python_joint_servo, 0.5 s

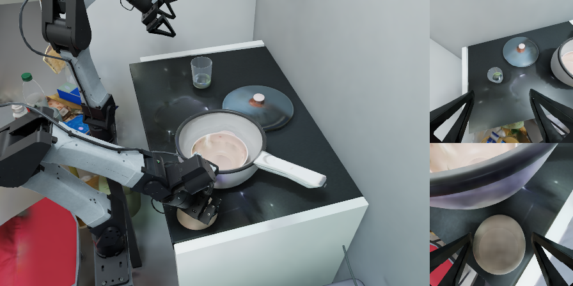R joints -1 61 22 -23 -22 -35, 229 -128 48, 44 37 -82, 65 -76 0, 98. L joints 56 81 81 -64 38 59, 261 390 267, 70 -5 -71, -18 -98 -10, 94. Camera 118 -722 852, 18 69 -70, 97 -24 1
right.servo_j([-0.012, 1.072, 0.387, -0.400, -0.385, -0.613])
right.gripper.move(0.098)
left.servo_j([0.974, 1.405, 1.420, -1.122, 0.658, 1.029])
left.gripper.move(0.094)

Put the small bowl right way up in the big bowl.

right.servo_j([-0.011, 1.078, 0.373, -0.393, -0.383, -0.614])
left.gripper.move(0.095)
